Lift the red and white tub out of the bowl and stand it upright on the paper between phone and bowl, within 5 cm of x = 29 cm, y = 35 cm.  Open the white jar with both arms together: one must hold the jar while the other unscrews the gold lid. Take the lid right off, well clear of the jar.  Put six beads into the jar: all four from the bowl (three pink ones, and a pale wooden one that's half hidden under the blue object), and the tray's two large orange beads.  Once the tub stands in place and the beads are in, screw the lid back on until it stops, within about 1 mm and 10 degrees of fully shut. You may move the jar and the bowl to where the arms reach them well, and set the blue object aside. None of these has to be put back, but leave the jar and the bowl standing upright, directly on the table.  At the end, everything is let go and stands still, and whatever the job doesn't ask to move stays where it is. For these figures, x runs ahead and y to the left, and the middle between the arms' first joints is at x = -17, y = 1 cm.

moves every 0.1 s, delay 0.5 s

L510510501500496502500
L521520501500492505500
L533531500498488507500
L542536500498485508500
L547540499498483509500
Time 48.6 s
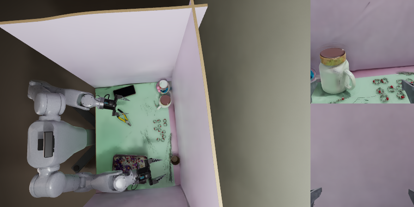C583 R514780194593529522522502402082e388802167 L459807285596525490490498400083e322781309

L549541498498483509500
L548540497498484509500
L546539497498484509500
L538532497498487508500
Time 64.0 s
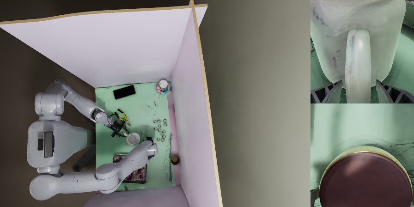C583 R492854217500600500491500600081e444734191 L451852237568552449440500420034e346794313

hold
hold
hold
R500494500 L493495505
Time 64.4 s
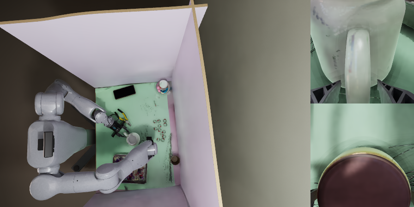C583 R491854218500600500491500600082e444734191 L450853237568552449440500420035e345793313

R500488500 L487490510
R502478500 L483481523500498500500
R503472500 L481474532500496500500
R499468496501498500500 L503476540501488500506
R495466492500495500500 L526480545501481500506
R486477482499489501488 L539480546500479499508
R479489476499485502488 L541481545499478499505
R473498470499485504484e496486474 L543481545499478499508
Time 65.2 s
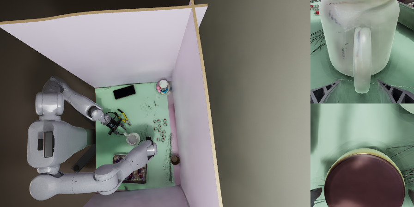C583 R491849218499600499491501600082e444730190 L445848243569553450442499419035e340789317

R474499469499485504489e496489473 L543480544499478499506
R474499472499485504485 L544480545500478499508
R474498473499484503489 L543481545499478499505
R473499471499484503485 L543480545499478498507
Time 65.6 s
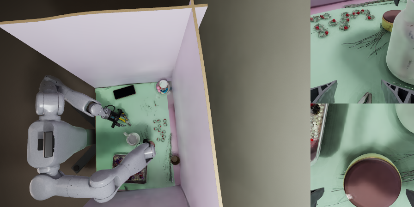C583 R486840213498600498479501598074e443719186 L454841262578554470464500407044e336787316

R473499471498485504490 L543481545499477498505
R474500470498485504485 L543481545499478499508
R474500471499485503489 L543480544499478499506
R475500472499486503487 L543480544499478498507
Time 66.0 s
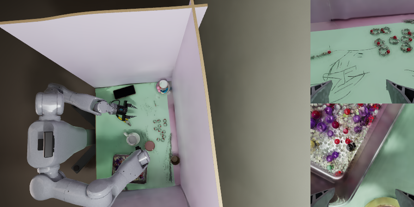C583 R476840201494600495455502589055e441714177 L470835281583555497496500400054e342795306

R476499475499487503491 L542481542499479499505
R481499479499489502490 L535484536499482499506
R484499483499491502494 L530485529499485498500
R492499491499496501500 L517492515500492499500e525496499
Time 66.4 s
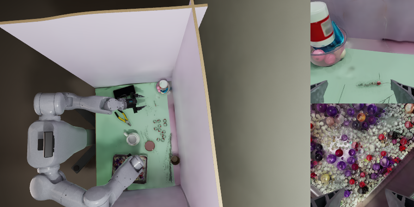C583 R465840190491599490435502576036e439710171 L486828301580555524528501404063e357803294

R498499496 L507495504e509498504
L502498500
L501498500
L501498500
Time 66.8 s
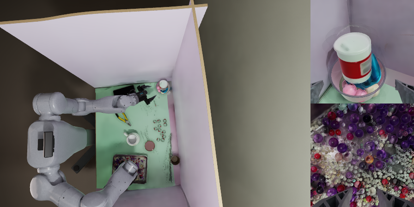C583 R456840181490599487421500562022e437707166 L500823317571555545554501416071e377804286

L501498500
L501498501
hold
hold
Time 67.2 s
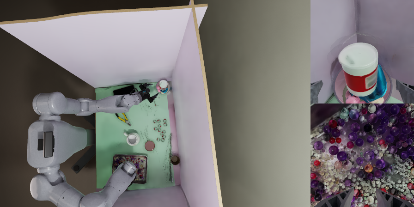C583 R455840179490598486420500560021e436707165 L503821320569554548557500418072e382804285

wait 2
R498507499 L506505504
R496513498 L513510508
R494521497 L519517514
R493526496 L524520519
R493524496 L522520519
R495520497 L519517516
R498516498 L515513512
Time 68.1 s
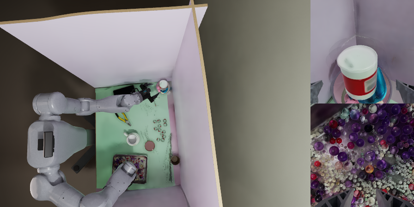C583 R454842179490598486420500560021e437708165 L505822320569554548557500418072e384803286

R498514498 L512509509
R499508499500500500479 L506505505500500501460
R500504500500500500480 L502502501500500501460
R501502500500500500492 L500501500500501500460
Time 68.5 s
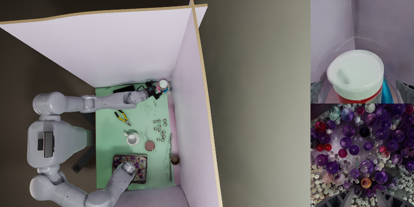C583 R452850177490599486420500561021e439714165 L514829327569554548557500418072e391801290

R501501500500500500492 L500501500500501500460
R501501500500500500492 L499501500500500500460
L499501499500500500460
hold
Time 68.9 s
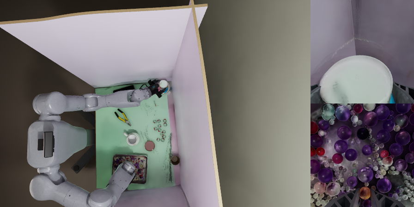C583 R451854177489598486421500561009e440718166 L517832330569554548558500418057e395799292

hold
hold
hold
R502491502 L499496499
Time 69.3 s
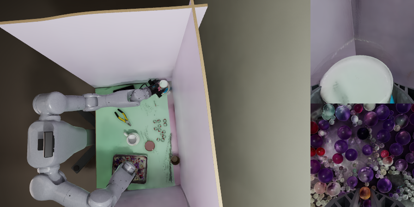C583 R451854177489598486421500561009e440717166 L517832330569554548557500418057e395799292

R503481503 L498491498
R505466511 L494483498
R506458517501500499492 L491479498
R510457536504499497492 L480486496500501499490
R511461550505499496492 L471494494500503498490
R511463555504499496492 L462504493501504499490
R509464555504499496492 L460505494501504499490
R509467556505498496492 L459507493501505499490
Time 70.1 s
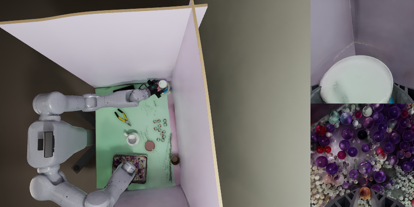C583 R452845178489598486421500561009e438711166 L516828329569554548557500418057e392800292

R509469557505498496492 L460506493501504499490
R511480559504499496492 L465513495502503499490
R512490561504499496492 L471517496501503499490
R507509545503498497492 L479524497
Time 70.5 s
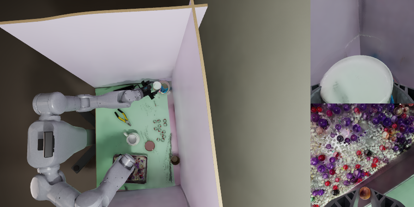C583 R455830197493599491421500562009e435701171 L504826325572553544553499415057e380803292

R503523529 L487525499
R498531514 L493524499
R497534507 L494522500
R497532501 L497516501
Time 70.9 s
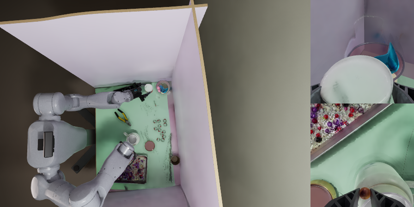C583 R459821220498600498421500562009e434697180 L490830322576551541548499412057e363804293

R497529499 L498513501
R498517500500500501514 L500505501501500500526
R498506500500500501510e503507497 L500502501501500500526
R500500501500500500506 L500502501500500500522
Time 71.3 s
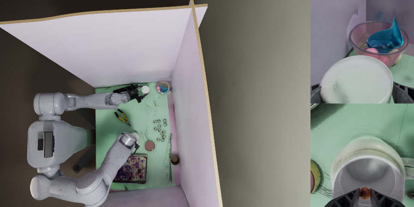C583 R461829230501600500420500560009e437703188 L485839321576551540547499412057e357803293

L500501501500500500505
hold
hold
hold
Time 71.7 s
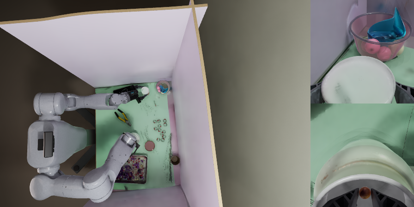C583 R461838230500600500420500560015e440710190 L484843321576550540547499412069e356803293

hold
hold
hold
hold
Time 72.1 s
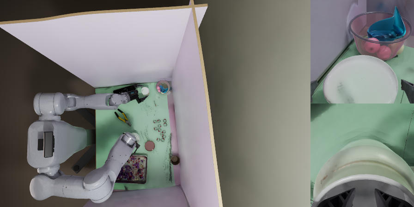C583 R461838230500600500420500560018e440711189 L484844321576550540547500412082e356803293

R500488500 L500492500
R500477500 L500485500
R499461496 L501475501
R497451491 L500469502
R488470470500500500500 L516473499500500500488
R479494450499500500500 L531480496500500501488
R472518439495501504500 L543490492499499501479
R474528442493501505500e503513473 L547499490499499501484
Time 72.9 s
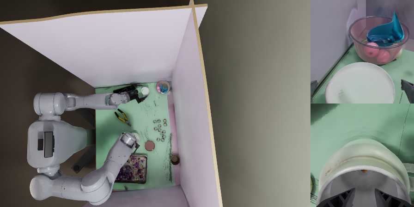C583 R460832230499600499420500560018e439707187 L484840320576551540547500412082e357803294

R474533446493501506500e507520478 L543503490499500501480
R472533449494501507500 L538502492499500501487
R478527459495501505500 L530501494499500501488
R482521469496501504500 L524500494499500500493
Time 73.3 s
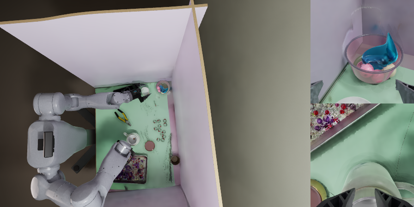C583 R454825216499600498420500560018e434698177 L492832320575552540547501412067e365804293

R490511483497500502500 L513499496
R495504493 L505499497
R498501498 L501500498
R498501498 L501500498
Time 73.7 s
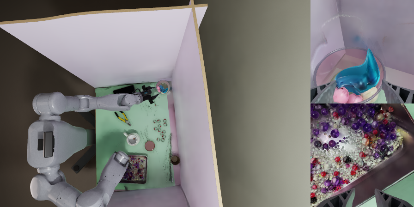C583 R445836196492599489420500560018e436703170 L507833318574554540547500412043e381803291

R498500498 L501499498
R498500498 L501499498
hold
hold
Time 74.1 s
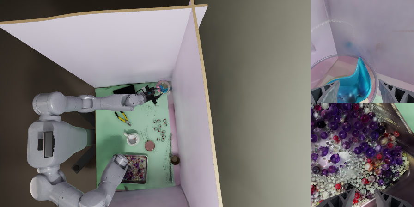C583 R443840190490599486420500561018e437706168 L512833317574554540548499412038e386802291

hold
hold
R499510499 L506505503
R496520497 L513510506
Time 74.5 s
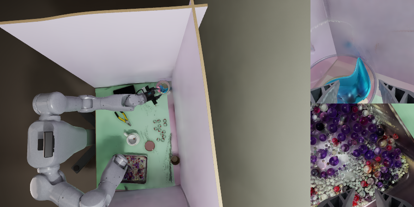C583 R442840189489598486420500560018e437707168 L512833317574554540548499412038e386802291

R493528494 L517514510
R492530494 L520514512
R494525495 L517512511
R496520497 L513509510
R499511498500500500482 L506505506501500501462
R499504499500500500482 L502502504501500501462
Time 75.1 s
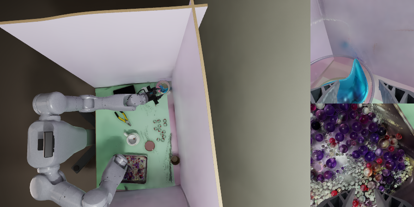C583 R441845189490599486420501560018e439710169 L516836317574554539547499412038e389801291

R499501499500500500492 L500500502501500500477
R499501499500500500492 L499500503
R499501500500500500492 L499500502
L499500502
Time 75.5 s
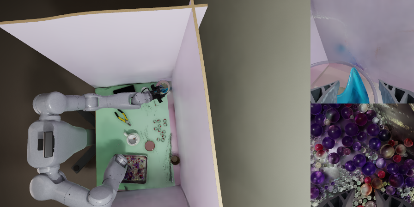C583 R440854187490598486420500560014e441717169 L522840321574554539547499412031e395799292

hold
hold
hold
hold
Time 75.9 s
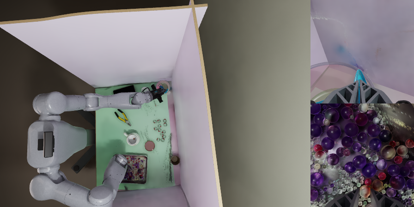C583 R439854187490598486420500560009e441718169 L522840321574554540547500412000e396798293

hold
R501490501 L500491500
R502479502 L500482500
R508464512 L501470501
R513454521502501499492 L501465502
R522452537505500496492 L502467490
R526455546506500495492 L502471478499501499500
R526457550506499495492 L503484456498503499500
R528458551505499495492 L503494445499504499500
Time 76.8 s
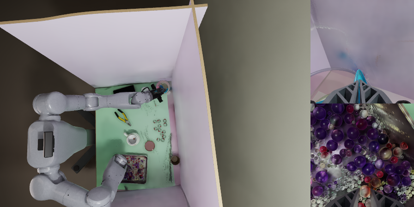C583 R439849188489598485420500560009e440713169 L522836321574555540547501412000e396799293

R531470555505499495492 L503501437499505500500
R533482560506499494492 L502501439499505500500
R524503549505499496492 L502514449499504500500
R516518536503499498492 L501527459499503500500
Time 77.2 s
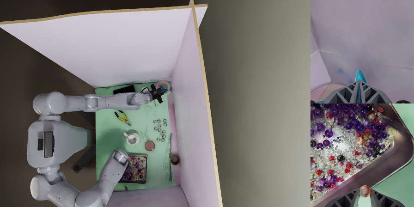C583 R446831202492599491421499561009e435701172 L522824316574554540547501412000e396799290

R506530518 L499537478
R500536508 L499538491
R498535501 L499530499
R498532499 L499522499
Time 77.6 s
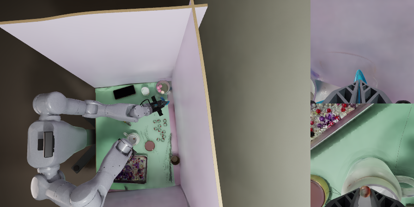C583 R458821223499600498421500561009e434698180 L523824293577554535542500409000e397799281

R499519500500500500514 L500510499501500500530
R498507500500500500510 L501503499500500500530
R501501500500500500506 L501500499500500500520
hold
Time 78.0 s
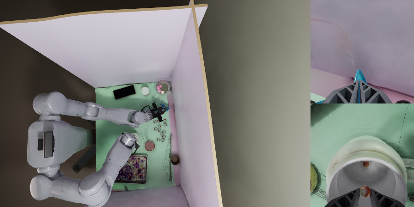C583 R461832230500600500420500560009e439706186 L523837286577554533540499408000e396799278

hold
hold
hold
hold
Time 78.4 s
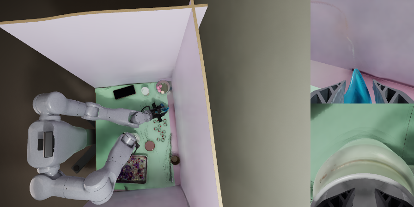C583 R461838230500600500420500560018e441712188 L523841286577554534540500408028e396799278

hold
hold
hold
R500494500 L493495497
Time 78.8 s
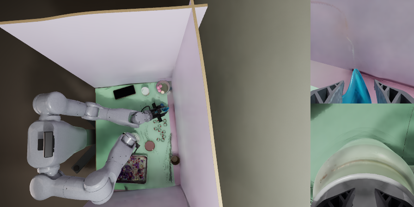C583 R461838230500600500420500560018e441711188 L523841286577554534540500408029e396799278

R500487500 L487490495
R500478501 L477486497501502501500
R501472502 L470484503502503501500
R503466502 L477493528506505502500
R504462501 L487504549510507503500
R511469496 L492507558511506503500
R517478491 L493506553510506503500
R517487491 L495504541508505503500
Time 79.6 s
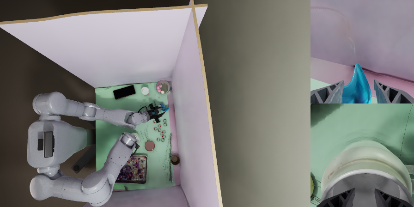C583 R461833229500600499420500560018e439708186 L517836284577554533539501408029e391801279

R515492492 L496503533506503502500
R508496495 L498502517503502501500
R504498498e498496504 L498502508
R501499499e498496505 L499501502
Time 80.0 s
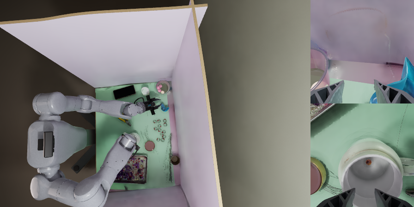C583 R463821228499600500420499560018e436700183 L512837301578553532529513405029e384803292

L499501501
L499501501
hold
hold
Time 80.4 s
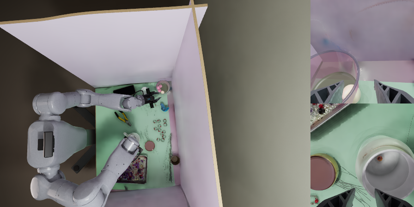C583 R467819225500600500420499560018e435699180 L511838311578553532525520405029e382801300

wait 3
L507505504
L515511507
L522514510
L525515509
L522512507
L517510504
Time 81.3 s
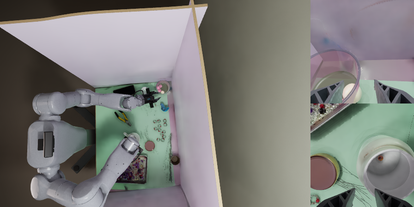C583 R467818225500600500420500560018e435698181 L511838311578553532525520405029e383801301

L509505501500500500470
L503501498500500500470
L502499497500500500485
L501499499500500500495
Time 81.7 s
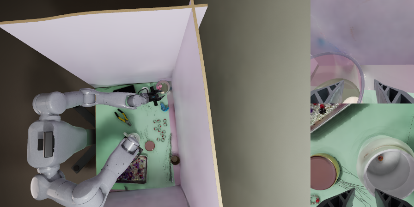C583 R467818225500600500420500560018e435698181 L519844316578553532525521405029e390799301

L501499498500500500495
L501500498500500500495
L501500498
hold
